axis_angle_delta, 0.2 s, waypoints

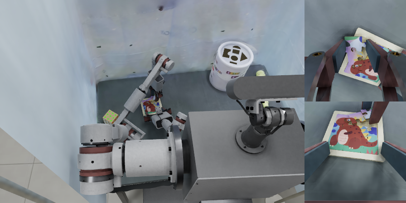R 419 200 11, 70 22 -68, 29 -96 0, 78. L 505 194 20, 0 2 -100, -83 -56 -1, 35. Camera -206 237 1112, 53 -2 -85, -4 -100 0

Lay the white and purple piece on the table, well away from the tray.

right position: -0.1 -0.3 -0.5; rotation: -0.33 0.87 -0.37 2.4; gripper: 7.8
left position: 0.0 0.1 1.7; rotation: -0.76 0.29 -0.59 0.5; gripper: 2.9
